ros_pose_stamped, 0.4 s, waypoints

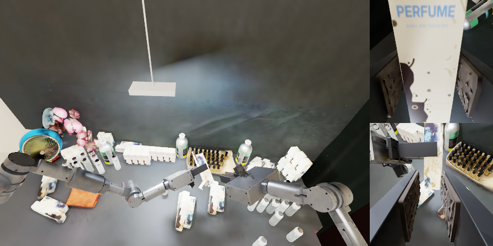R 430 -154 345, 57 49 -66, 55 -82 -13, 18. L 524 -81 266, 50 -87 1, 50 28 -82, 36. Base. Camera 83 0 912, 75 0 -66, 1 -100 1
right_pose: {position: {x: 0.4302, y: -0.1537, z: 0.3454}, orientation: {x: -0.879, y: -0.239, z: -0.373, w: 0.176}}
right_gripper: {position: 0.0181}
left_pose: {position: {x: 0.5244, y: -0.0806, z: 0.2663}, orientation: {x: 0.033, y: 0.704, z: -0.597, w: 0.383}}
left_gripper: {position: 0.0364}
base: {forward: 0.0000, left: 0.0000, turn_left: 0.000}

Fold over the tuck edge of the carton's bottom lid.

right_pose: {position: {x: 0.4293, y: -0.1555, z: 0.3234}, orientation: {x: -0.866, y: -0.230, z: -0.417, w: 0.152}}
right_gripper: {position: 0.0177}
left_pose: {position: {x: 0.5241, y: -0.0801, z: 0.2638}, orientation: {x: 0.324, y: 0.627, z: -0.382, w: 0.597}}
left_gripper: {position: 0.0329}
base: {forward: -0.0001, left: 0.0000, turn_left: 0.000}
